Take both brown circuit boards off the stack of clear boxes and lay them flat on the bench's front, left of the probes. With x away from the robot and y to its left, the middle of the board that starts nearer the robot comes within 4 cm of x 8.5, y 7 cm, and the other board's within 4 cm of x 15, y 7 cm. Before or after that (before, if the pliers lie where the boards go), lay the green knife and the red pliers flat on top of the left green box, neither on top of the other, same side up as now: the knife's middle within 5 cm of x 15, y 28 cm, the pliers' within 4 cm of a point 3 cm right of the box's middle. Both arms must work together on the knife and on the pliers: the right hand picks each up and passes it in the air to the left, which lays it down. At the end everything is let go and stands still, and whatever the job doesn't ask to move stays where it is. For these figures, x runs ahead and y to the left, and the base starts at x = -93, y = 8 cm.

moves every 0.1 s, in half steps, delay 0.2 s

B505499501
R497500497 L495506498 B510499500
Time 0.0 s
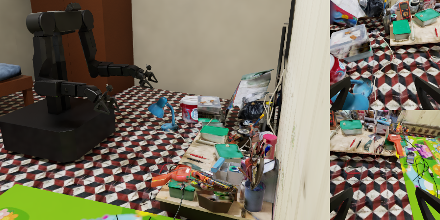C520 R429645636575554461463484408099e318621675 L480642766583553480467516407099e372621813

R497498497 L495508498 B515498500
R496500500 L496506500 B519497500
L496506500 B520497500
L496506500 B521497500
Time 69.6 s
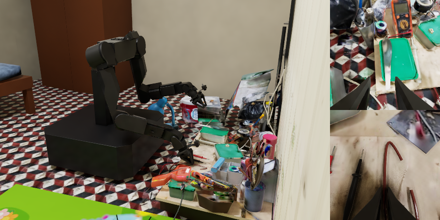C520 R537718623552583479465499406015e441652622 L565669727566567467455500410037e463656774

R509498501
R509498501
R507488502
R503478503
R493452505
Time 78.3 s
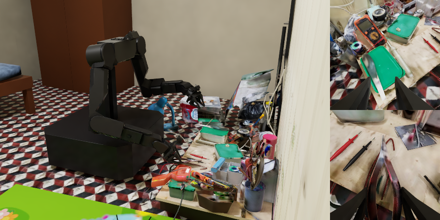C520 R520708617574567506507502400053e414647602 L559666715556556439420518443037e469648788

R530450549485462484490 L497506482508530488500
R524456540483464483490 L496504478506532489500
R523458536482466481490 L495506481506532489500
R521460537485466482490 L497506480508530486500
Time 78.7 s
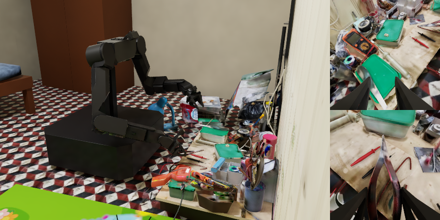C520 R526702627575563519530493405053e419645599 L556665710546553429411529464037e475643792

R521460539485466482490 L497506480508530488500
R522460534482466481490 L493504477506532489500
R519464533483466483490 L498502479506532487500
R519466531482468486490 L497504480506530487500
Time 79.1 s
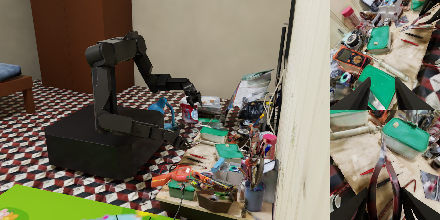C520 R531696636577556531549479416053e425642596 L553664704533552421409539488037e482639794

R518468530481468484490 L496506478508530488500
R517468532483466483490 L492506475508532488500
R517470534483468485490 L496504474506532487500
R518470536483468485490 L497510469506530487500
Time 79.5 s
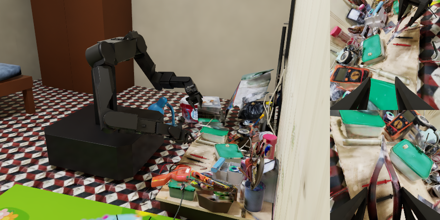C520 R535689643574552542564464432053e433638594 L550663699518552416414549511037e491634794

R519470538485468484490 L494516464508530488500
R513476529489474487490 L498522462506520493500
R508484525493484492490 L506520466503508497500
R503490525495488493490 L501526470
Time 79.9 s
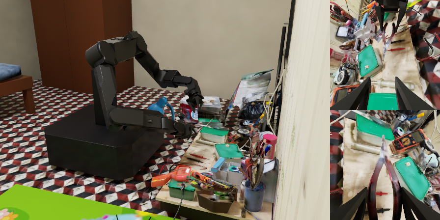C520 R539684648569550552572451451053e440634592 L547664692504554416424556532037e499630791

R501490525496488495490 L498520467
R502488523496490495490 L502516471500502500500
R505486519498490494490 L507512478
R502488521499490496490 L505512479
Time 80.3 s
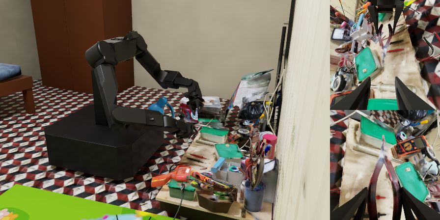C520 R540684650567550554574447458053e443632592 L547668688502555417425557535037e502630787

R503490520496492495490 L502514478
R502490521498492494490 L501514476
R500490522500492496490 L502512478
R500492517499494496490 L504508483
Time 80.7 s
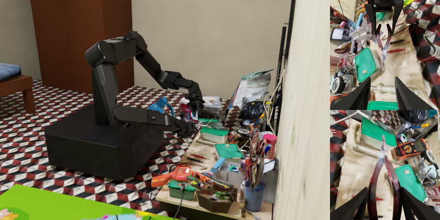C520 R541683651566550556574445461052e445631591 L547669686502555417426557536037e502631785

R499492513 L504506488
R499492515 L505504490
R499492515 L503504490
R499492515 L501502491
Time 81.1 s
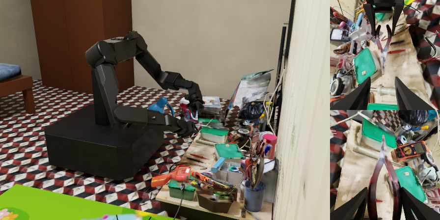C520 R541682652566550556574445462052e445631592 L547670685502555417426557536037e503631784

R498492516 L500504494
R499492513 L500504494
R498494511 L500504494
R500496511 L500504494
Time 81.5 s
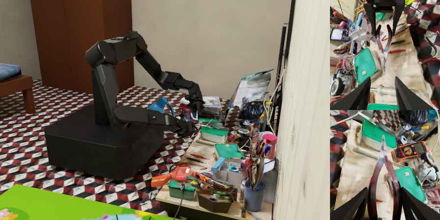C520 R541682652566550556574445462052e445631592 L548670684502555417426557535037e503631784

R500494511 L500504494
R500494511 L500502494
R499494509 L502500495
R497494510
R498494511
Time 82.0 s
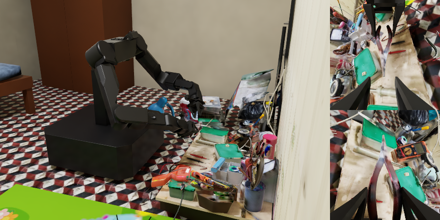C520 R541682652566550556574445462052e445631592 L547670684502555417426557535037e503632783

R497496510
R499496509
R499496509
R497494510 L499508492
R498494511 L500514483
R497494510 L497526465
R499496509 L498534449
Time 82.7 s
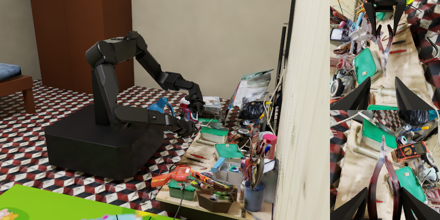C520 R541682652566550556574445462052e445631592 L548671683503555417426557535037e503632782

R499496509 L497540443
R499496509 L498542445497500503500
R498494511 L499534464
R498494511 L501528480
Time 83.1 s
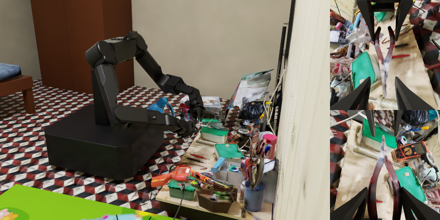C520 R541682652566550557574445462052e445631592 L548677672502554416426558535037e505635774

R498496507 L504514494
R500496506 L504504499
R500498504 L501500502500498500463
R500496506 L501500502500498500463
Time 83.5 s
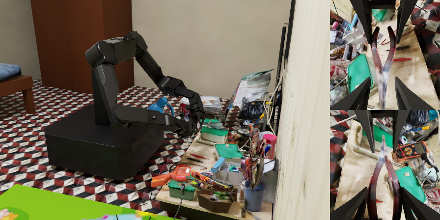C520 R541682652566550556574444463052e446631592 L548681668502554416425557535037e505637769

R498496507 L498500501500500500477
R498498507 L498500501500500500478
R498498507 L500498500500500500479
R498498505 L500498500500500500479
R498498507500498500518
R498498507500498500518
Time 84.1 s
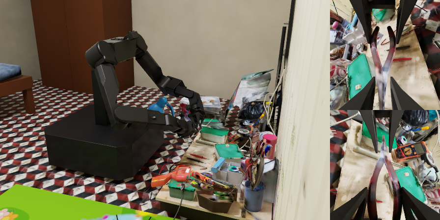C520 R541682652566550556574444463052e446631592 L548681668502554416425557535023e505637769

R498496507502498499517
R497498508
R496500506
R496500506
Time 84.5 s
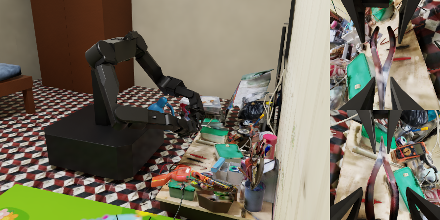C520 R541682652566549557574444463069e446631592 L548681668502555417425556535023e505637769

R496500506
R489494498
R481488495
R462472480
R448462460
R452476454
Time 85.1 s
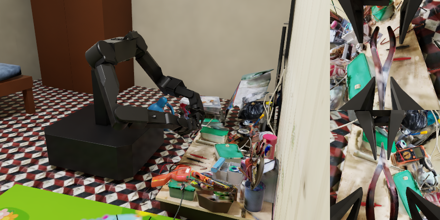C520 R540679655565548559574444463069e445630591 L548681668502555417425556535023e505637769

R454478453 L501500502498498501490
R449474455 L501500504499494503490
R439472442 L500502506499494503490
R457486450 L497500503
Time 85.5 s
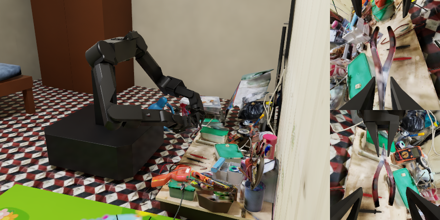C520 R533673649565548559574444464069e438627584 L548681669503555417425556534023e505637769

R461490453 L495504508498492505490
R456488446 L499504513495486508490
R444490427 L497504514495484508490
R460498436494504502500 L495502508496490506490
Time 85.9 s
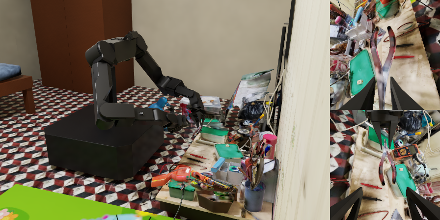C520 R524668641565547560574444464069e429622578 L550681670508554416421555528023e504638770

R463496448 L497498508492486507490
R455490449 L503496514492476512490
R456494448 L499500513493480509490
R467502446497504503500 L494502513494478511490
